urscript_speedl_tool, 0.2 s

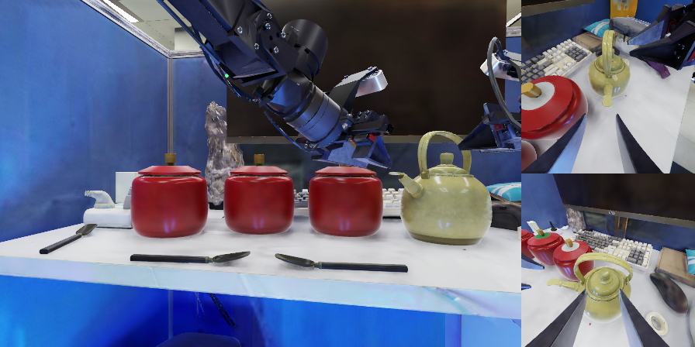R 313 -29 489, -38 34 86, 92 0 40, 45. L 159 -3 481, 77 50 40, 46 -1 -89, 43. Camera 116, 0 3 100, 100 -1 0

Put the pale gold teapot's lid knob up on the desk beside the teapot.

speedl(in_tool([0.002, 0.006, 0.008, 0.00, 0.00, 0.00]), a=5) # right
rq_move(127) # right
speedl(in_tool([0.012, 0.000, 0.026, 0.00, 0.00, 0.00]), a=5) # left
rq_move(133) # left
